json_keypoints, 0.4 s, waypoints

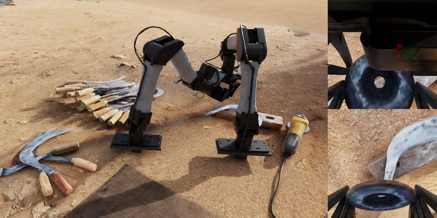R 351 -186 128, -3 0 -100, -75 -66 2, 91. L 329 -160 128, 57 -64 -51, -75 -67 0, 93. Camera -742 54 701, 84 6 -54, 7 -100 0
{"right": {"points": [355.2, -186.3, 247.8, 392.8, -149.1, 126.7, 310.2, -222.5, 129.0]}, "left": {"points": [259.9, -82.9, 188.5, 286.4, -197.8, 127.8, 370.6, -122.5, 127.2]}}

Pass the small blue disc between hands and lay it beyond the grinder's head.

{"right": {"points": [354.7, -186.7, 251.0, 377.7, -161.4, 130.8, 325.4, -207.9, 131.4]}, "left": {"points": [259.7, -82.4, 187.6, 284.3, -198.6, 126.1, 372.2, -119.6, 125.7]}}
